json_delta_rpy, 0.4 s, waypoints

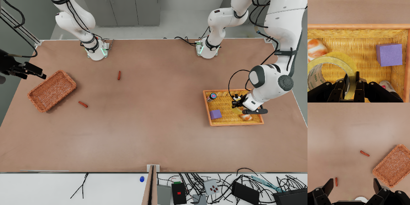R 532 -519 467, -8 3 -100, -3 -100 -2, 89. L 571 590 126, 0 0 -100, 2 -100 0, 19. Camera 822 25 938, -33 -1 -94, 0 100 -1

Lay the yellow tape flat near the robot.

{"left": {"position": {"x": -17.0, "y": -22.7, "z": 23.0}, "rotation": {"roll": 0.5, "pitch": 0.0, "yaw": 0.1}, "grip": 0.00}}
